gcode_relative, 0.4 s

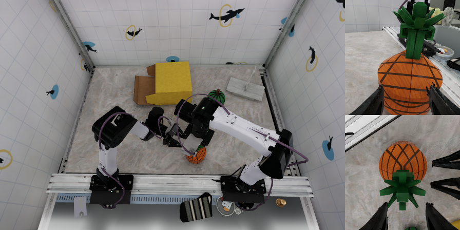R 144 -88 192, -1 2 -100, 48 88 1, 39. L 178 -35 95, -45 -89 -11, -89 44 11, 45. Camera -165 -14 946, 50 4 -87, 2 -100 -3

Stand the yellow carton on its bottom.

T1 G91 G1 X6.7 Y1.9 Z17.5 A5.2 B-0.4 C-4.1 S40.3
T2 G91 G1 X42.6 Y33.5 Z7.6 A3.2 B-0.7 C6.1 S45.1
